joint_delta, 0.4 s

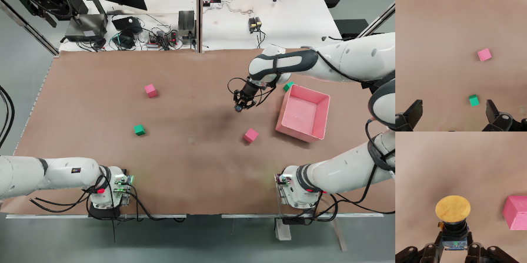R joints 15 12 12 -127 29 124 47, 387 -216 141, -37 30 -88, -62 -78 -1, 32. L joints 2 -9 -7 -90 0 85 -8, 503 491 555, 5 2 -100, 7 -100 -1, 85. Camera -52 20 935, 35 1 -94, 0 -100 -1

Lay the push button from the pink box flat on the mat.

R548568520584498523595468
